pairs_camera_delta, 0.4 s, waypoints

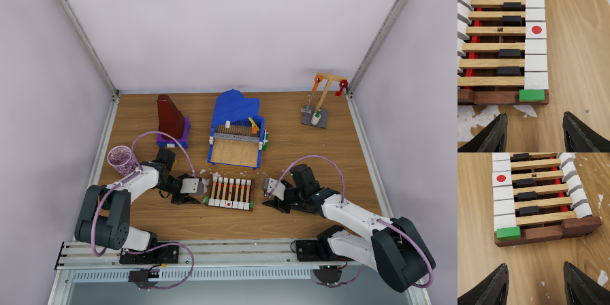R 137 165 948, -71 17 69, 25 -85 46, 42. L -113 162 956, 71 43 56, -11 86 -50, 43. Camera 968, -1 -50 -87

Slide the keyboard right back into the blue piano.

R: position x=-22 y=+21 z=-7 rotation rx=-2.5 ry=-1.2 rz=-7.3 grip=+1 | L: position x=+0 y=+0 z=+0 grip=+1
